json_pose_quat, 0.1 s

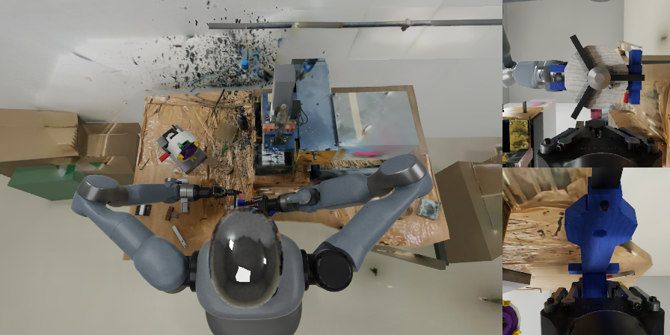R 250 32 99, 0 87 -50, -100 0 0, 34. L 315 44 131, -1 -100 0, -2 0 -100, 0. Camera -16 -15 1283, 36 1 -93, -1 -100 -1
{"right": {"position": [0.250, 0.032, 0.099], "rotation": [0.353, -0.611, 0.613, 0.354], "gripper": 0.034}, "left": {"position": [0.315, 0.044, 0.131], "rotation": [0.009, 0.004, -0.709, 0.706], "gripper": 0.000}}

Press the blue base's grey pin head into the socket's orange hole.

{"right": {"rotation": [0.353, -0.611, 0.614, 0.354], "gripper": 0.018}, "left": {"position": [0.311, 0.044, 0.130], "rotation": [0.011, 0.003, -0.709, 0.705]}}
